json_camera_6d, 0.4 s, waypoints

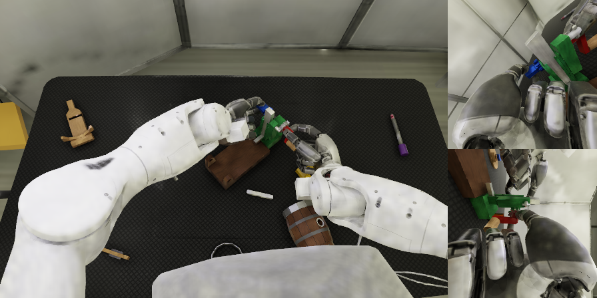R 162 -47 778, -76 -48 44, -57 18 -80, 14, tips -37 -86 195, -35 -105 195, -18 -77 99, 1 -78 93, 19 -85 82. L 98 -111 808, 91 -35 23, -5 45 89, 19, tips -44 84 194, -44 112 196, -21 74 101, -1 77 95, 18 83 84. Camera 786, 0 -42 -91
{"right": {"position": [0.162, -0.047, 0.778], "rotation": [-0.306, 0.859, 0.411, -0.572, 0.179, -0.800], "gripper": 0.014, "thumb": [-0.037, -0.086, 0.195], "index": [-0.035, -0.105, 0.195], "middle": [-0.018, -0.077, 0.099], "ring": [0.001, -0.078, 0.093], "little": [0.019, -0.085, 0.082]}, "left": {"position": [0.098, -0.111, 0.808], "rotation": [0.418, 0.820, -0.390, -0.049, 0.449, 0.892], "gripper": 0.019, "thumb": [-0.044, 0.084, 0.194], "index": [-0.044, 0.112, 0.196], "middle": [-0.021, 0.074, 0.101], "ring": [-0.001, 0.077, 0.095], "little": [0.018, 0.083, 0.084]}}

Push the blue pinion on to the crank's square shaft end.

{"right": {"position": [0.162, -0.047, 0.778], "rotation": [-0.306, 0.859, 0.410, -0.570, 0.180, -0.802], "gripper": 0.000, "thumb": [-0.037, -0.086, 0.195], "index": [-0.035, -0.105, 0.195], "middle": [-0.018, -0.077, 0.099], "ring": [0.001, -0.078, 0.093], "little": [0.019, -0.085, 0.082]}, "left": {"position": [0.102, -0.107, 0.807], "rotation": [0.419, 0.821, -0.389, -0.038, 0.444, 0.895], "gripper": 0.000, "thumb": [-0.044, 0.084, 0.194], "index": [-0.044, 0.112, 0.196], "middle": [-0.021, 0.074, 0.101], "ring": [-0.001, 0.077, 0.095], "little": [0.018, 0.083, 0.084]}}
